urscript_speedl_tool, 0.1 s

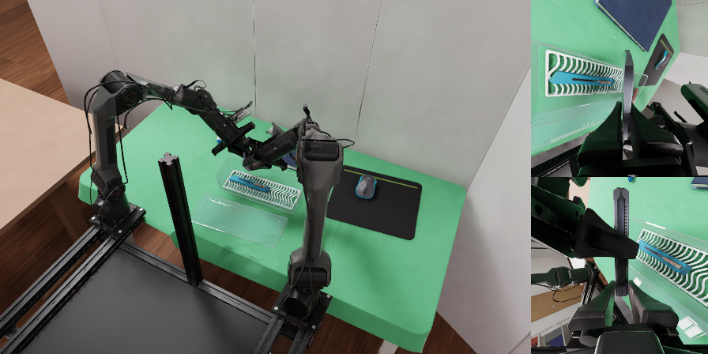R -48 901 923, -72 68 12, 69 72 6, 21. L -55 916 981, 63 74 -23, 77 -63 7, 8. Camera 1054, 0 72 69, 100 0 0

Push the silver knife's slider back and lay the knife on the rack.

speedl(in_tool([0.000, 0.000, 0.000, 0.00, 0.00, 0.00]), a=5) # right
rq_move(231) # right
speedl(in_tool([0.005, -0.002, -0.003, -0.02, 0.02, -0.02]), a=5) # left
rq_move(235) # left
